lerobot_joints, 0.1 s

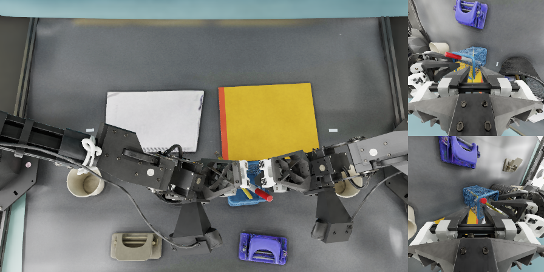R joints 9 -10 50 -7 14 -80, -47 -112 91, -6 57 -82, -8 81 57, 35. L joints -9 16 14 15 31 64, -53 -35 94, 5 -50 -87, -9 86 -50, 27. Camera -160 -8 785, 28 3 -96, 1 -100 -2
{"right_j1.pos": 9.3, "right_j2.pos": -9.6, "right_j3.pos": 50.4, "right_j4.pos": -7.0, "right_j5.pos": 14.0, "right_j6.pos": -80.5, "right_grip.pos": 53, "left_j1.pos": -9.3, "left_j2.pos": 16.5, "left_j3.pos": 13.9, "left_j4.pos": 14.9, "left_j5.pos": 31.2, "left_j6.pos": 63.7, "left_grip.pos": 41}

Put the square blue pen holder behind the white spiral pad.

{"right_j1.pos": 9.1, "right_j2.pos": -9.7, "right_j3.pos": 50.4, "right_j4.pos": -5.9, "right_j5.pos": 14.0, "right_j6.pos": -81.9, "right_grip.pos": 0, "left_j1.pos": -9.3, "left_j2.pos": 16.5, "left_j3.pos": 13.9, "left_j4.pos": 14.9, "left_j5.pos": 31.2, "left_j6.pos": 63.7, "left_grip.pos": 0}
